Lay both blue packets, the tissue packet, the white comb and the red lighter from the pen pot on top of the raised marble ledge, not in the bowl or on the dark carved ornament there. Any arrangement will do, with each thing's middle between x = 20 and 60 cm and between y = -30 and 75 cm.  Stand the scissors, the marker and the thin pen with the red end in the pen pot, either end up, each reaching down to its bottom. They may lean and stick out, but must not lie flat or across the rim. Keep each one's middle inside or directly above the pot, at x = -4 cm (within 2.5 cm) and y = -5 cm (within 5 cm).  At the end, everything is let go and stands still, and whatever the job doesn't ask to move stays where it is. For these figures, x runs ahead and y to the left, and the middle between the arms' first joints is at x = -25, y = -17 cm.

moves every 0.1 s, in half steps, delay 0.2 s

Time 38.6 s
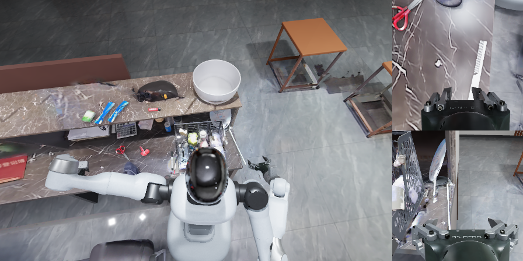C561 R599809366483558580598499521102e585769221 L323823340492599508513509401041e377677300

L510560465488514505500
L502526484495508505500
L509512496
L506502499
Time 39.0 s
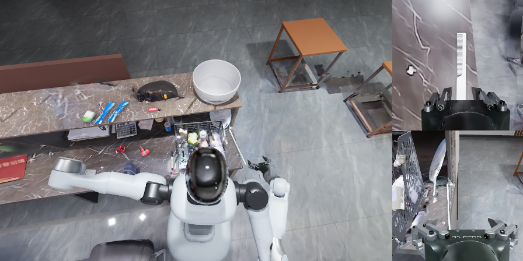C561 R599809366483558580598499521102e585769221 L323837332484599500500500400041e374684302

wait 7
L500506500
L500510500
L501514502
L501510502
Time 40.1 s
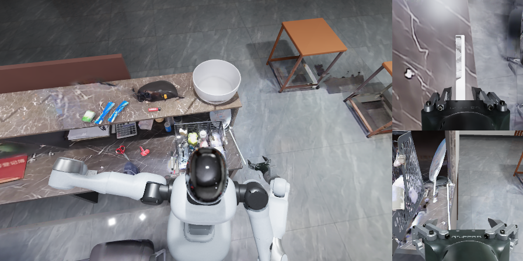C561 R599809366483558580598499521102e585769221 L324838331484599500499500400041e374685302

L500510502
L500512500
L500514500
L500512500
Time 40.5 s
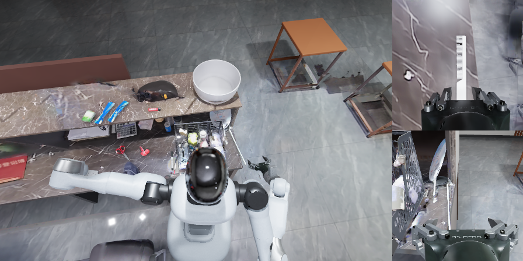C561 R599809366483558580598499521102e585769221 L324840332484599500499500400041e373687302

L498512500
L498512500
L498512500
L498510501
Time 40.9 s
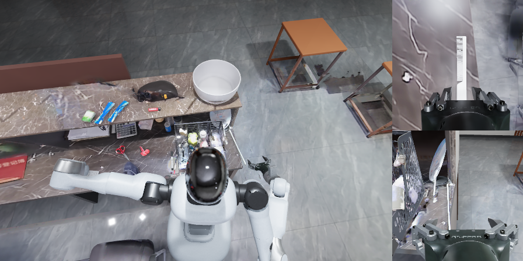C561 R599809366483558580598499521102e585769221 L325842332484599500499500400041e373688303

L498510500
L498512500
L498512500
L498512500
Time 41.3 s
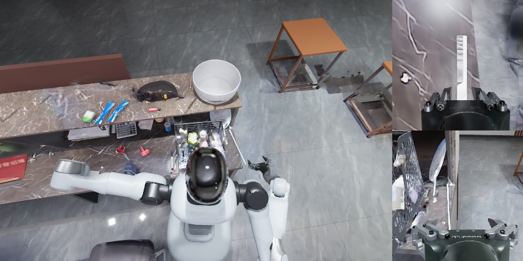C561 R599809366483558580598499521102e585769221 L324844332484599500499500400041e372690303

L498512500
L500500500
L500500500
hold
